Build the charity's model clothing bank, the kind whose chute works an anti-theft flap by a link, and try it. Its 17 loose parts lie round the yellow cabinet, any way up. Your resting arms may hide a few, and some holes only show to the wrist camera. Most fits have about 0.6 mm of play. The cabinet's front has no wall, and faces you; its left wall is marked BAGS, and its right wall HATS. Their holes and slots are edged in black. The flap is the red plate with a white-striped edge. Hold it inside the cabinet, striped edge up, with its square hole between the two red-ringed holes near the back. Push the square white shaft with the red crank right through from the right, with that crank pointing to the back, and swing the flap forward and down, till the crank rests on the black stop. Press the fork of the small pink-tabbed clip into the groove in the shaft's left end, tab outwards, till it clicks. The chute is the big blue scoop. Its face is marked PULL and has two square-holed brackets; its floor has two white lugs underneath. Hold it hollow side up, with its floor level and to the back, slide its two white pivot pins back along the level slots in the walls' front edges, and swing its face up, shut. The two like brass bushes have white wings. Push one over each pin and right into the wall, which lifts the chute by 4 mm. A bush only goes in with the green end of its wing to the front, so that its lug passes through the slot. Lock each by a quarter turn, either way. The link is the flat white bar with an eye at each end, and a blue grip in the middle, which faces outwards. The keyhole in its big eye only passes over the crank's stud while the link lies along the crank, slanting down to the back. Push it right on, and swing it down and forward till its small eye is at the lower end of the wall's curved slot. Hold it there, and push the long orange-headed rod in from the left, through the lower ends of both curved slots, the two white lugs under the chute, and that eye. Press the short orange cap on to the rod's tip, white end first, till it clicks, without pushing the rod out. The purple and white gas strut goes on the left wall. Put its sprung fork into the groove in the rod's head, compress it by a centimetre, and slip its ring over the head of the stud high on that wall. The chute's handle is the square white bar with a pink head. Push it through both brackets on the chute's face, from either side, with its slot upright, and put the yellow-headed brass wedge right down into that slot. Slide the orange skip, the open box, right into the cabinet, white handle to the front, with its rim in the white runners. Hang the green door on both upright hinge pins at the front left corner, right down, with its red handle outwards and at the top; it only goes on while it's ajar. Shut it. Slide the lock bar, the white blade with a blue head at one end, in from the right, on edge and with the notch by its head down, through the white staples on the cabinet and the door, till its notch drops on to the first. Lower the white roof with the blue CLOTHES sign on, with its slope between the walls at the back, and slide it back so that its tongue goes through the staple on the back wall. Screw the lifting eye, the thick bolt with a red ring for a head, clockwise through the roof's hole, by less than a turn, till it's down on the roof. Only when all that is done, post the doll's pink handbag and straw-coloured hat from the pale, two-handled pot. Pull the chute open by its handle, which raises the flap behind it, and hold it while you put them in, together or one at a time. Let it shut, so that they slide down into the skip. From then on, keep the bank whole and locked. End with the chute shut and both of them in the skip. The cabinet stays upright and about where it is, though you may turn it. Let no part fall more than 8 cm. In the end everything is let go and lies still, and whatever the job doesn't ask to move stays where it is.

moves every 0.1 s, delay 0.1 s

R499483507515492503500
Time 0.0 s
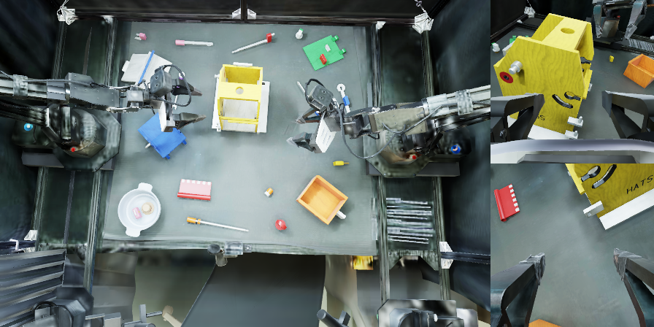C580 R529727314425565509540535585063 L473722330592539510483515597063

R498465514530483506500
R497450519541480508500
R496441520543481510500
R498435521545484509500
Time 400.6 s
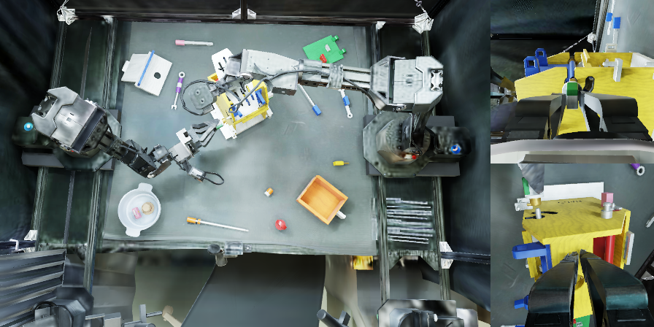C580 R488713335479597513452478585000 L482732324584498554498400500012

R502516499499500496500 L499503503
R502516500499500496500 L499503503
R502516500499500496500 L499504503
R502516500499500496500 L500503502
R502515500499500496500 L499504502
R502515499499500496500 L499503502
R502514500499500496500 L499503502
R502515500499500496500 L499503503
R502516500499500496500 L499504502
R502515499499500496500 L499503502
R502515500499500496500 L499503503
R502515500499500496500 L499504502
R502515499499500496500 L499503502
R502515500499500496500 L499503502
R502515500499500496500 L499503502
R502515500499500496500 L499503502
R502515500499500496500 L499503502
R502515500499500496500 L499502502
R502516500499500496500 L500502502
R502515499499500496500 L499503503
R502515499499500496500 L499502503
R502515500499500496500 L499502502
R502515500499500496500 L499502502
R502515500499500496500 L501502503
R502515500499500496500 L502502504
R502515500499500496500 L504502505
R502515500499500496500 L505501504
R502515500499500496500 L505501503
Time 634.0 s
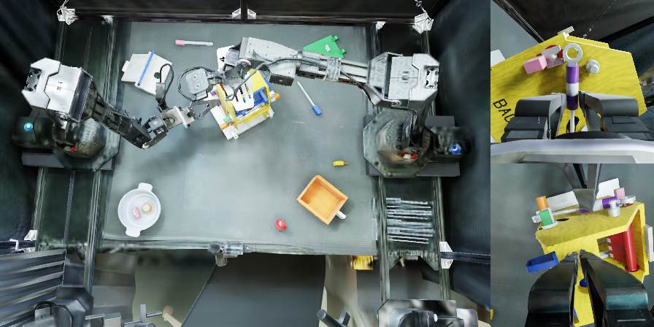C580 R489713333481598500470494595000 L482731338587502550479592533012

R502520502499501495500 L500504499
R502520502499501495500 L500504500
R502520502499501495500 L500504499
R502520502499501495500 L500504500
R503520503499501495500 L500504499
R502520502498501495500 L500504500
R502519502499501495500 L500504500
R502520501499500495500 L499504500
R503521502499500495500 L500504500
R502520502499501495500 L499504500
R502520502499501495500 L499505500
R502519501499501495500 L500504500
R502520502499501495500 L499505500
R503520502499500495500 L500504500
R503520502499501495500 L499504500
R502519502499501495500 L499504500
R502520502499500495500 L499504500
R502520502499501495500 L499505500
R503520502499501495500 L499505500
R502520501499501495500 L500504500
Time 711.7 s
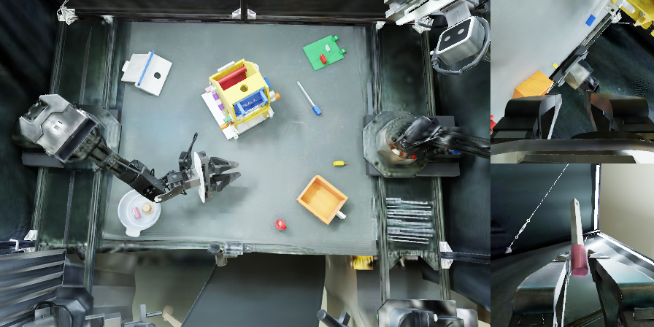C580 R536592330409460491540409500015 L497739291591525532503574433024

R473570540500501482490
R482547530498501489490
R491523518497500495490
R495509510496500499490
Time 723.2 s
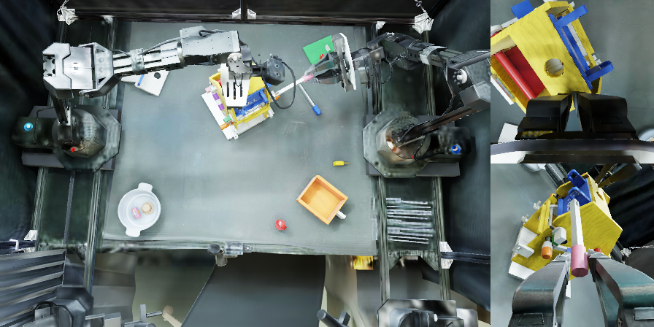C580 R538716347408517464463429560015 L490713334498600497496503600000

L499511501
L499511501
L500511501
L499512501
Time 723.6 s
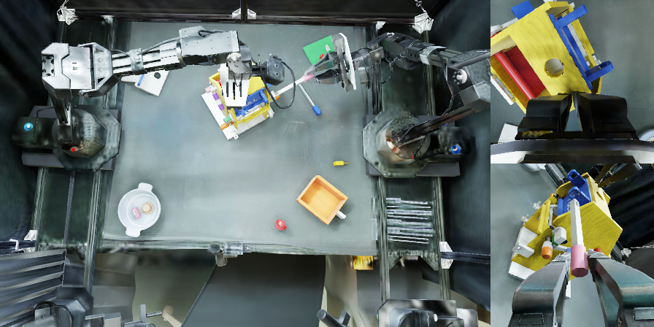C580 R538716347408517464463429560015 L490713334499600497496503600000

L500512501
L499511501
L499512501
L500512501
L499512500
L499512500
L499513500499500503500
L499512502
L499512502499500503500
L499513501499500503500
L499513501499499503500
L499513501499499503500
L499513501499499503500
L499513500499500503500
L499513500499500503500
L500513501499499503500
L499513500499499503500
L499512501499500503500
R498500501 L500513501499500503500
R496499503 L499513501499499504500
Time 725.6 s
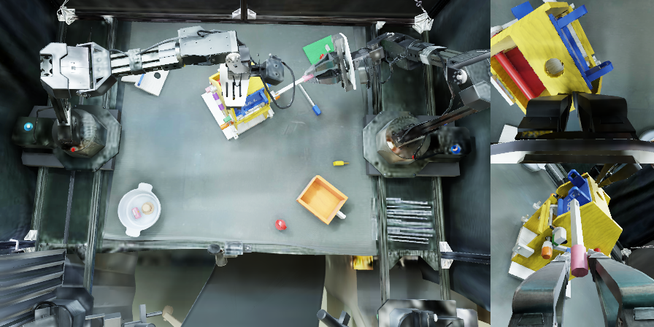C580 R538716347408517464463429560015 L490713334500600497497503600000

R494499500 L499513500499499503500
R493499498 L499513501499499504500
R492498497 L499512501499499504500
R494498498 L499513501499499504500
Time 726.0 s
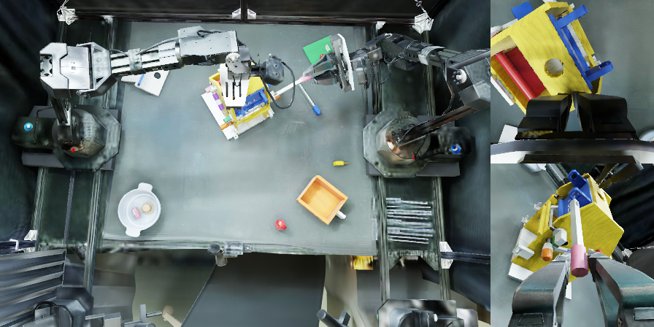C580 R536717346408517464463429560015 L490713334500600497497503600000

R497498500 L499513501499499504500
R499498501 L499513500499499503500
R499498501 L499514500499499504500
R499498501 L499513500499499503500
R499498501 L499513500499499503500
R499498500 L499513500499500503500
R499498500 L499513501499499504500
R499498500 L499513500499500504500
R499498500 L499513500499500504500
R499498501 L499513500499500504500
L499513501499499504500
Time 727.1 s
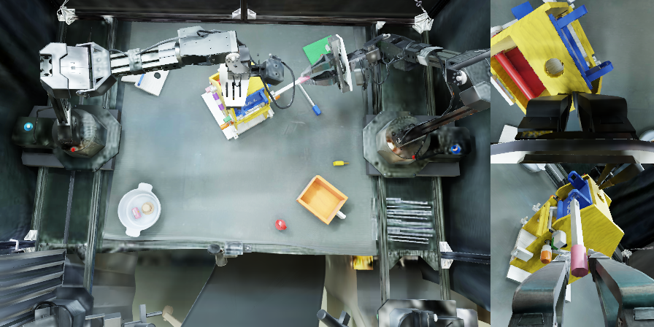C580 R535717346408517464463429560015 L490713334500600497497503600000

L499513500499500504500
R500499501499501500490 L499513501499499504500
R499498501 L499514501499499504500
L499514500499500504500
L499513501499500504500
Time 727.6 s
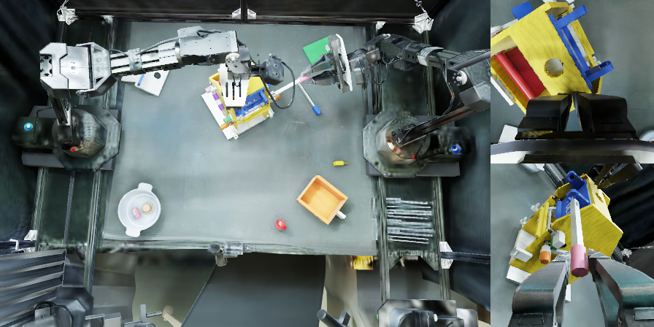C580 R535716346408517464464430561015 L490713334500600497497503600000

L499513500499499504500
L499513500499500504500
L499513501499500504500
L499513501499499503500
L499513501499499504500
L499512501499499504500
L499514501499499504500
L499513501499499504500
R500501500 L499514501499499504500
L499514500499500504500
L499514500499500504500
L499514500499500504500
L499513501499499503500
L499514500499500504500
L499513501499499504500
L499513500499500504500
L499514501499499504500
L499514500499499504500
L499513501499499504500
R501500499499499499490 L499513500499500504500
R501501498 L499513501499499503500
L499515501499499504500
L499513500499500504500
L499514501499499504500
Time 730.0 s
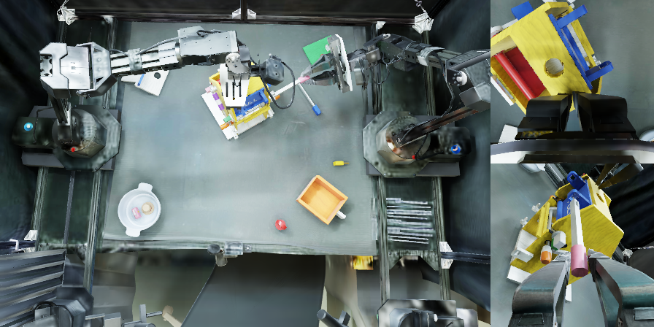C580 R535716346408517464463430561015 L490713334500600497497503600000

L499513500499499504500
L499513500499500504500
L499513500499500504500
L499513500499500504500
L499513501499499504500
